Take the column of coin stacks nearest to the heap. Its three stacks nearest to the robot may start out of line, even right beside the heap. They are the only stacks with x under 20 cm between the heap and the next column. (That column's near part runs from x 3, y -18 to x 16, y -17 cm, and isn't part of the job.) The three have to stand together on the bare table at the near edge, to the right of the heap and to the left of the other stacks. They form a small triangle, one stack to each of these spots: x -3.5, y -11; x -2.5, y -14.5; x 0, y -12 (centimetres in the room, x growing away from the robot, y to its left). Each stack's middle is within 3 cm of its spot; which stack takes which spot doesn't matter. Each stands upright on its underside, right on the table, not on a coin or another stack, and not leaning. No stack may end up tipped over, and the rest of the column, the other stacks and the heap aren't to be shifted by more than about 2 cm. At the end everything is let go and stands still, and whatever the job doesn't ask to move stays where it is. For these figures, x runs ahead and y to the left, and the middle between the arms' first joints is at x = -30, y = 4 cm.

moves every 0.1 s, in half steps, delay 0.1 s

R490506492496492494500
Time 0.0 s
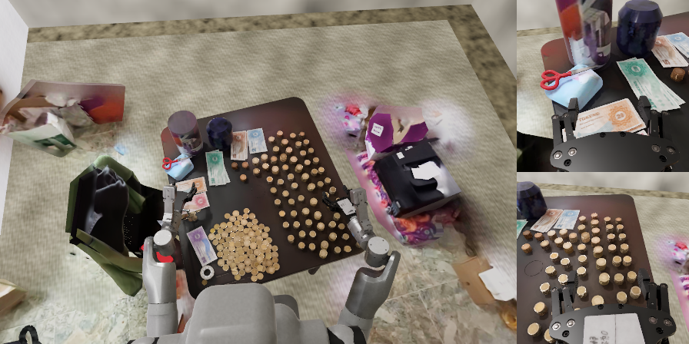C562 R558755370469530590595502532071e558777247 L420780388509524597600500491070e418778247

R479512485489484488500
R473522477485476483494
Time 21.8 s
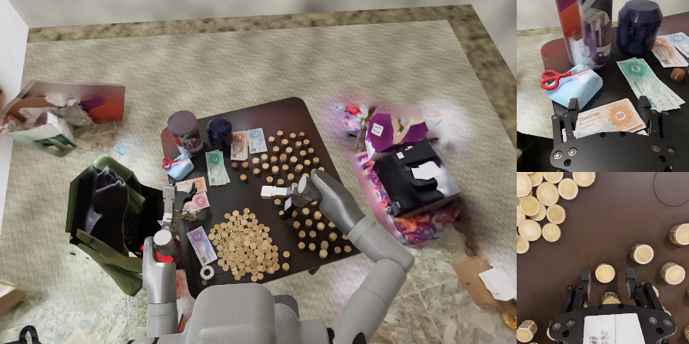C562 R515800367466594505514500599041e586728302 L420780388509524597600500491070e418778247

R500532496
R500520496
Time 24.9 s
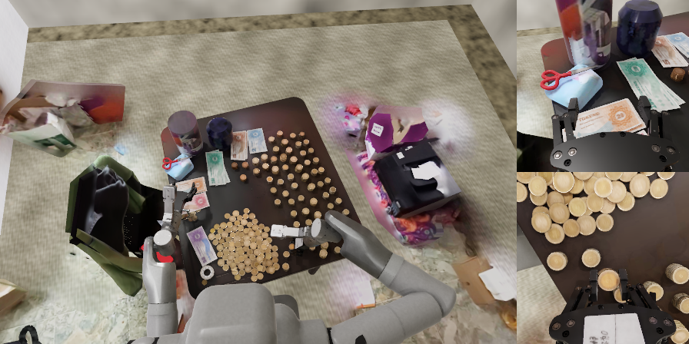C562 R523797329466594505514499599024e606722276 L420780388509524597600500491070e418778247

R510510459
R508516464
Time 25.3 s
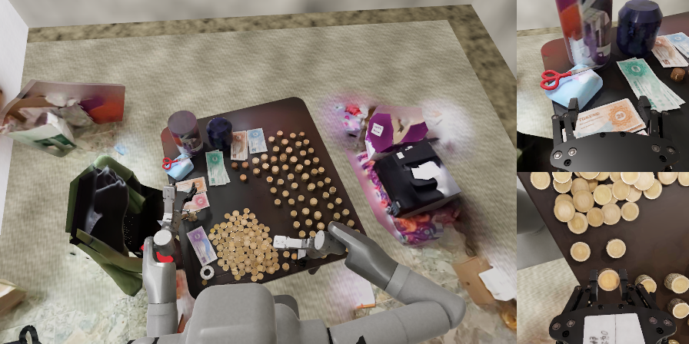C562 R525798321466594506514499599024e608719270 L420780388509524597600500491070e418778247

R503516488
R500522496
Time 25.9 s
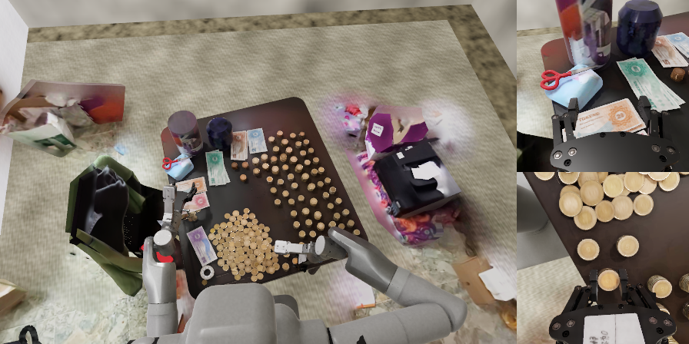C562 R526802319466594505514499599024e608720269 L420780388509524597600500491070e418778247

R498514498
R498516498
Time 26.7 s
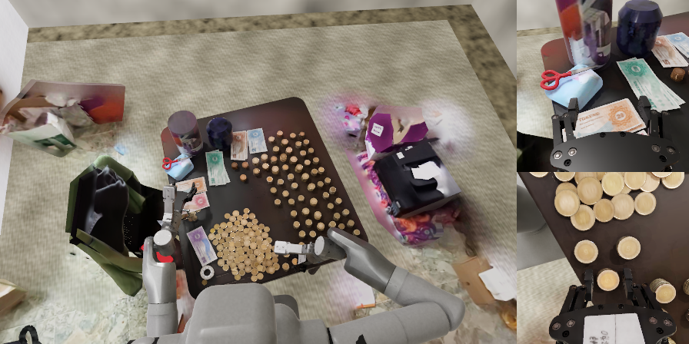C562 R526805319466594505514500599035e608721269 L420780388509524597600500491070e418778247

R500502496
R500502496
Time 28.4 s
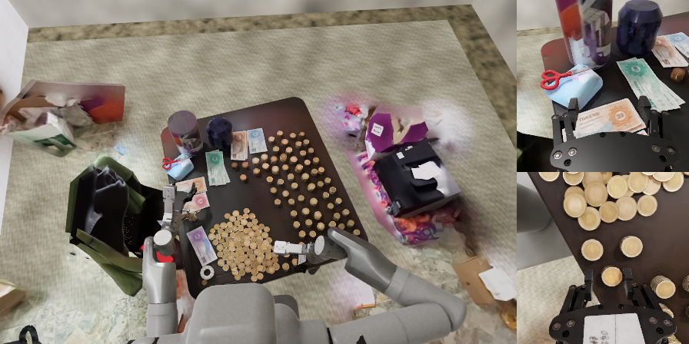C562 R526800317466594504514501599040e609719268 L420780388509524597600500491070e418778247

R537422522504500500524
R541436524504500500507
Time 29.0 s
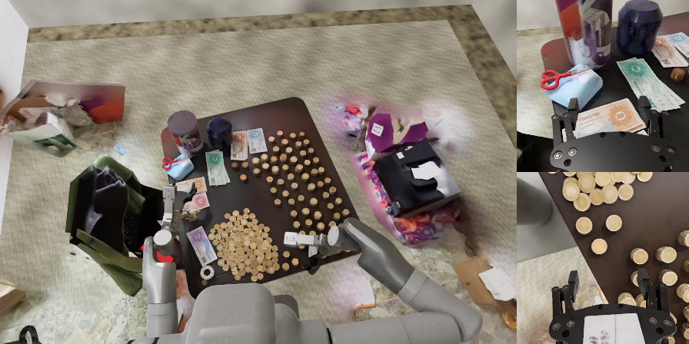C562 R533787320466594504514501599069e611712263 L420780388509524597600500491070e418778247

R500496502
R500496502
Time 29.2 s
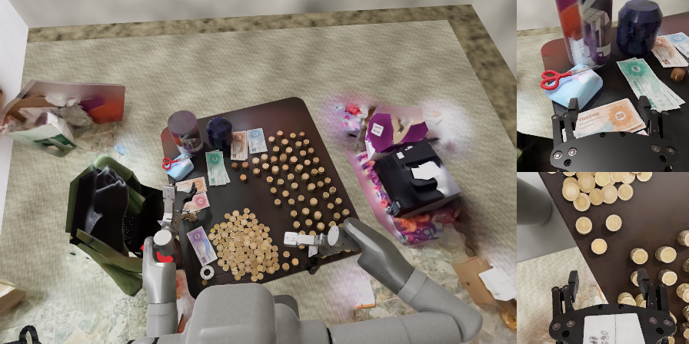C562 R533786320466594504514501599069e611712263 L420780388509524597600500491070e418778247

R500496502
R500496502
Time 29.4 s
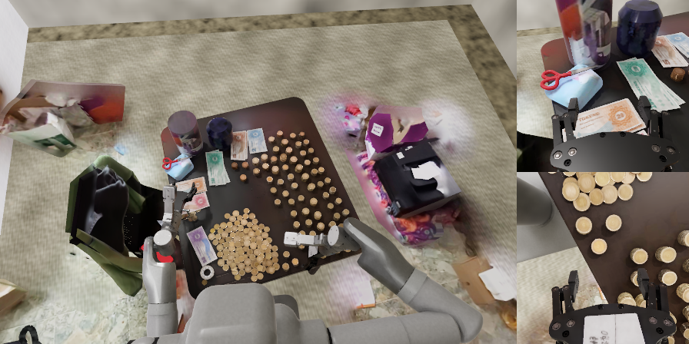C562 R533786320466594504514501599069e611712263 L420780388509524597600500491070e418778247

R500496502
hold
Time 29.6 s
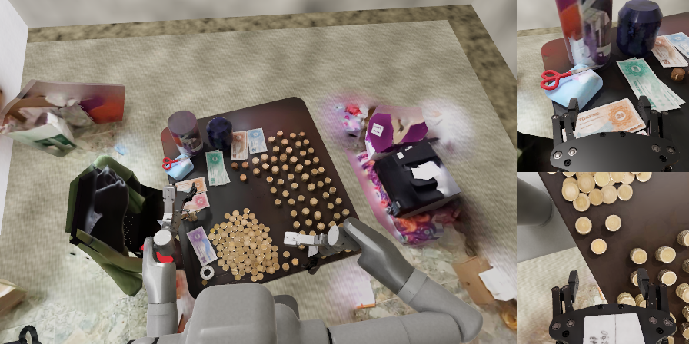C562 R533786321466594504514500599069e611712263 L420780388509524597600500491070e418778247

hold
hold
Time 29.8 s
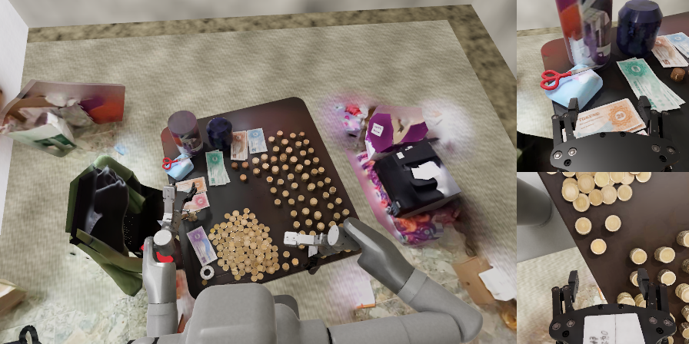C562 R533786321466594505514500599069e611712263 L420780388509524597600500491070e418778247

hold
hold
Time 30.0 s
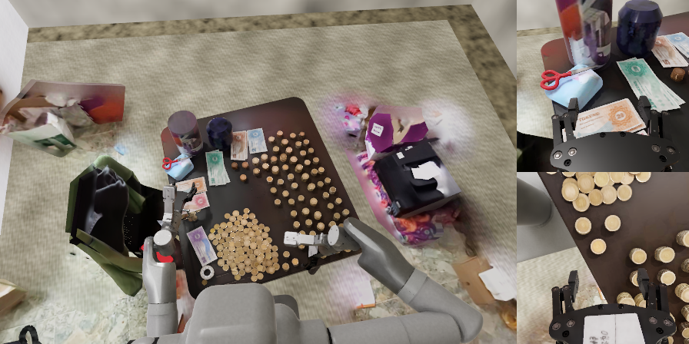C562 R533786321466594505514500599069e611712263 L420780388509524597600500491070e418778247

done
